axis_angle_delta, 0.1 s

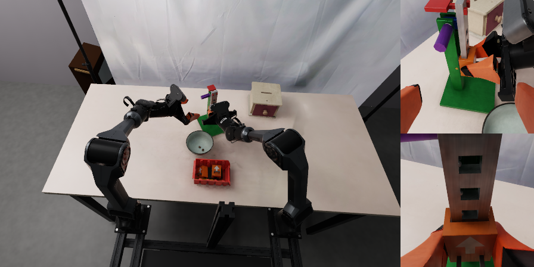R 467 -15 124, 83 34 -44, 38 -92 0, 39. L 404 89 215, 47 -73 -50, -84 -54 1, 90. Camera -193 48 943, 54 0 -84, 2 -100 2

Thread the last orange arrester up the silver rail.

right position: 0.5 0.0 2.7; rotation: 0.53 -0.84 -0.09 1.8; gripper: 0.0
left position: 0.0 0.0 0.0; rotation: -0.05 0.58 0.81 0.1; gripper: 9.0
